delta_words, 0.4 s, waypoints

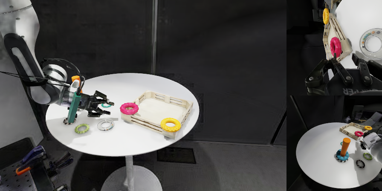R -160 442 667, 91 39 16, -39 92 -7, 53. Camera 520, 0 48 88, 100 0 0

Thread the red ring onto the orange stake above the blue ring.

R right 13 tipright 1 open 1
